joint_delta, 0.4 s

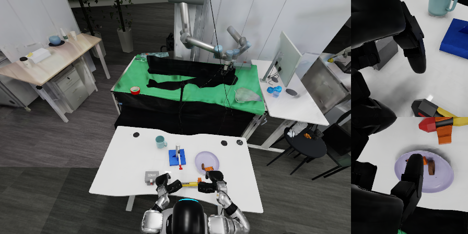R joints -5 -55 17 -39 -42 38 37, 250 -164 153, -7 17 -98, 95 31 -2, 46, tips -11 55 133, -10 112 130, -48 45 62. L joints 1 14 -33 -16 51 53 -5, 260 88 54, 8 -33 -94, -99 -9 -5, 57, tips 3 -53 133, 2 -120 133, -40 -46 63. Camera -86 56 1163, 66 2 -75, 5 -100 2

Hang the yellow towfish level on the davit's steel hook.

R500500500500500500500506t500501500i500500500 L475445496560466482516498
